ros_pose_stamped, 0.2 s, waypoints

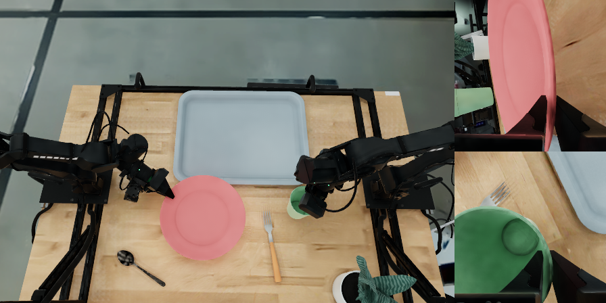R -42 -196 160, 0 25 -97, 90 -43 -11, 5. L -45 197 96, -45 -74 -50, 21 46 -87, 4. Camera -318 30 1043, 40 0 -92, 2 -100 0
right_pose: {position: {x: -0.0416, y: -0.1961, z: 0.1601}, orientation: {x: -0.842, y: -0.525, z: -0.067, w: 0.105}}
right_gripper: {position: 0.0048}
left_pose: {position: {x: -0.0448, y: 0.1972, z: 0.0955}, orientation: {x: -0.209, y: -0.840, z: 0.478, w: 0.148}}
left_gripper: {position: 0.0044}

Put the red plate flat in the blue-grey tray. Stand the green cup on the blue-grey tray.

right_pose: {position: {x: -0.0276, y: -0.1940, z: 0.1622}, orientation: {x: -0.854, y: -0.503, z: -0.074, w: 0.112}}
right_gripper: {position: 0.0000}
left_pose: {position: {x: -0.0236, y: 0.1897, z: 0.0983}, orientation: {x: -0.177, y: -0.846, z: 0.483, w: 0.140}}
left_gripper: {position: 0.0000}
